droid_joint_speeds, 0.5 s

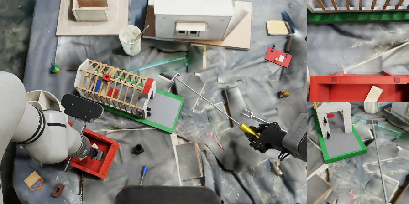R joints -13 83 -78 -109 -93 -77 128, 280 -268 81, 41 50 -76, 77 -64 0, 18. L joints 59 69 42 122 72 5 -242, 229 183 54, 4 -1 -100, -36 -93 0, 11. Camera 108 2 853, 32 1 -95, 0 -100 -1

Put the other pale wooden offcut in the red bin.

[0.00, 0.00, 0.00, 0.00, 0.00, 0.00, 0.00, 1.00, -0.06, 0.29, 0.22, -0.05, -0.21, -0.32, 0.12, 1.00]
